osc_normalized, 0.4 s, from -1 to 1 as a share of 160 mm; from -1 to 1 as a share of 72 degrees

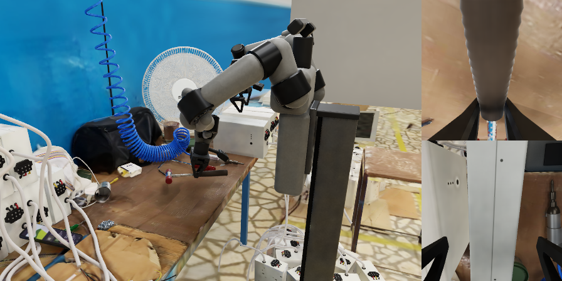R 278 -380 243, -17 -13 -98, 1 99 -13, 90. L 346 8 59, 16 11 -98, -48 88 2, 24. Camera -151 1093 633, 35 -87 -34, -93 -37 0

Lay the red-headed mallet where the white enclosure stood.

[-0.004, 0.000, -0.003, 0.000, -0.001, -0.003, -1.00, 0.110, 0.402, -0.145, 0.000, 0.001, -0.001, 1.00]
